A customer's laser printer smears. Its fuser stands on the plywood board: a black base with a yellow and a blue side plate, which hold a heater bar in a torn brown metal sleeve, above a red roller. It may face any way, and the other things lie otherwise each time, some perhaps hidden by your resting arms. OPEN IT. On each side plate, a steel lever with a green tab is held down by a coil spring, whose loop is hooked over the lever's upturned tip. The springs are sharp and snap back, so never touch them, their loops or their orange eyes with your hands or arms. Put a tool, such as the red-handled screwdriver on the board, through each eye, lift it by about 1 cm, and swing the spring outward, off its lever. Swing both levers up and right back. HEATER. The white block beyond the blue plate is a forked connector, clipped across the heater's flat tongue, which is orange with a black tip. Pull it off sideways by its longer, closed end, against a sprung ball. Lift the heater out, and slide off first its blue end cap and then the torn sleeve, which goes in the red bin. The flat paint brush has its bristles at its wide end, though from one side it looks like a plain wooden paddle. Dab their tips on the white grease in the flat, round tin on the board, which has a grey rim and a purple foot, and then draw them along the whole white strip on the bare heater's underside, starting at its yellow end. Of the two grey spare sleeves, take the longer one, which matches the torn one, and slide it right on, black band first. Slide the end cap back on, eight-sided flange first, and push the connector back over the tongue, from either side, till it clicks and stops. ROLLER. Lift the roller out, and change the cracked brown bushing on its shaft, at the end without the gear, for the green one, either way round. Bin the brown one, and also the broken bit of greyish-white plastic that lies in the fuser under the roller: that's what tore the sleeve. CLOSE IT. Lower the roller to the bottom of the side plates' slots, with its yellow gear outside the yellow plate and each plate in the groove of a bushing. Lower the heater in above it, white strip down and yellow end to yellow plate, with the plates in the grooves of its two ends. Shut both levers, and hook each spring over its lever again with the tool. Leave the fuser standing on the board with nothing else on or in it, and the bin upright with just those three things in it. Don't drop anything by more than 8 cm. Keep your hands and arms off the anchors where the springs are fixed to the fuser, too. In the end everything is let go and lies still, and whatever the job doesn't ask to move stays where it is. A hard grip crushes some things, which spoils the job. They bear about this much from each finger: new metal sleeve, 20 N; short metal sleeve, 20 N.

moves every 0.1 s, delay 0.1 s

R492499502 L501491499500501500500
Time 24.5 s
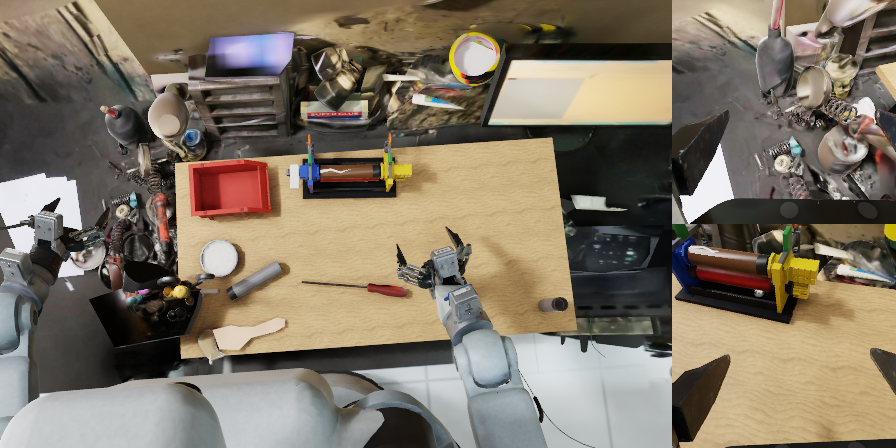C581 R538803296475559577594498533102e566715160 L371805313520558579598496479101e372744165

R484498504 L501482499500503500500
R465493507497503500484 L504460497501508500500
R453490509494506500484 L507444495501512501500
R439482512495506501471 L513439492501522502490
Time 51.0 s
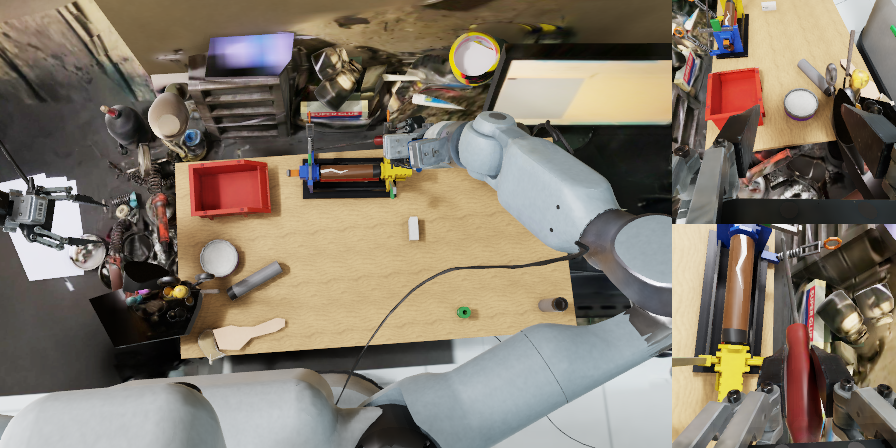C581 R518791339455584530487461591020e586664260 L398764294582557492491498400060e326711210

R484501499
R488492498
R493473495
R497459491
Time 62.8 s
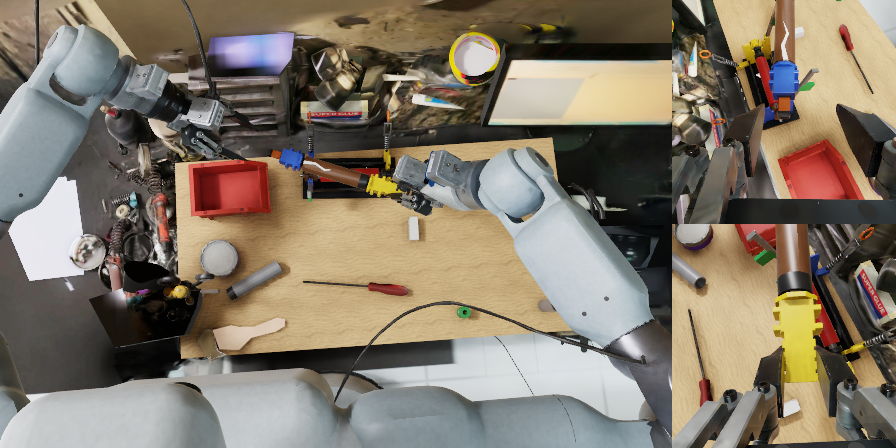C581 R519776311450585516531500595023e598683223 L463761328567571478469499405053e359719269

R498499497 L514512497
L505506499
L503503499e498493503
Le497492503
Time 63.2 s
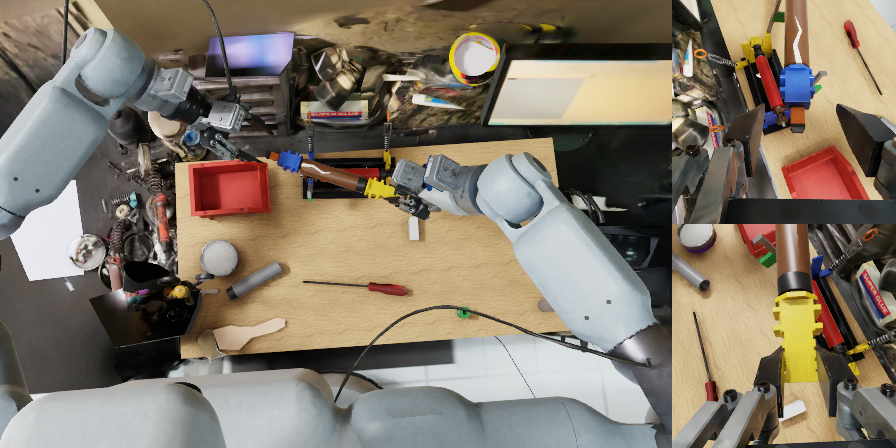C581 R519775310451585516531500595023e598681223 L467764327567571477468499405053e362718272

hold
hold
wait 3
L504506498
L508511497500500499500
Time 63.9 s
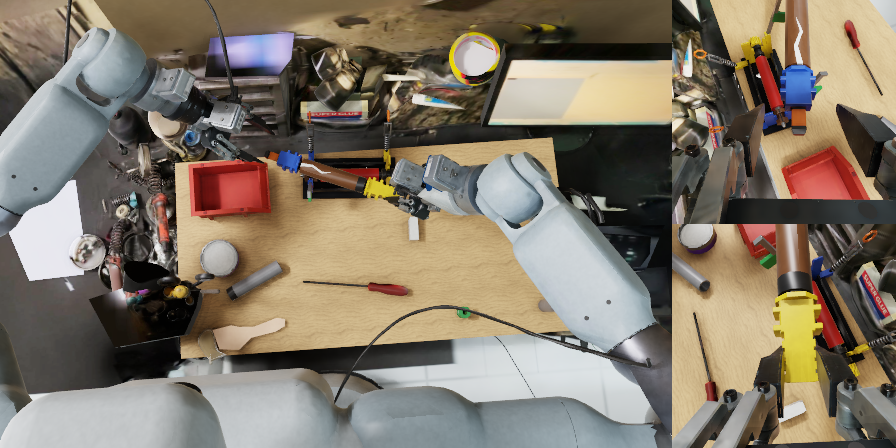C581 R519775310450585516531500595023e598681223 L467765327566571478468500405053e361717273

L515520493
L519525491e506502503
L519523490e506499504
L514519493
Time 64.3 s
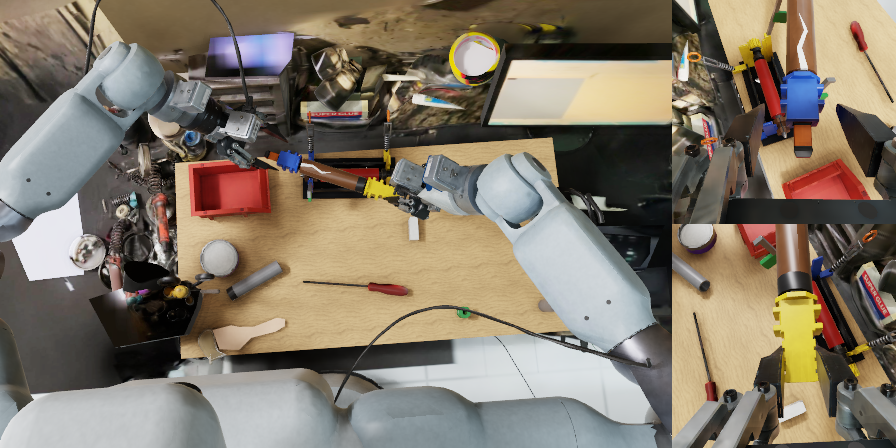C581 R519775310450585516531500595023e598681223 L473772325567570477469500405053e363718273

L511511496
L507508496
L503504498499501499460
L502502499500501499460e500497502
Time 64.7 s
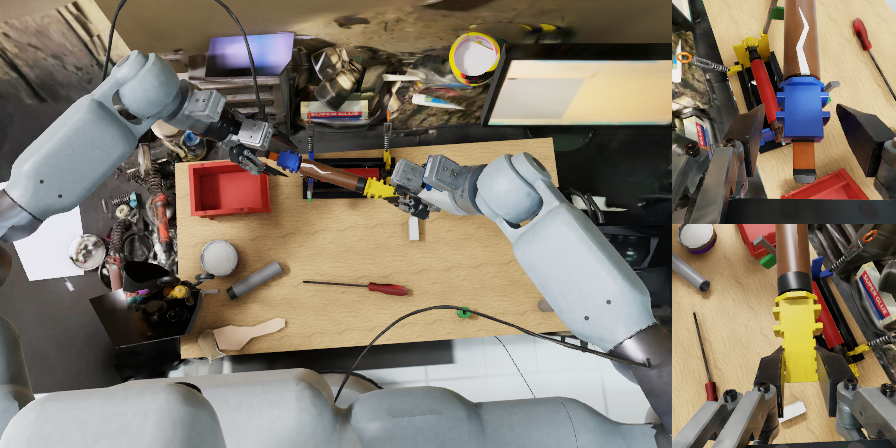C581 R519775310450585516531500595023e598681223 L477776324567570477468500405042e365719273

L501501499500500500460e499496502
L500501499500500501466
L500501499500500500466
L500500499500500500466
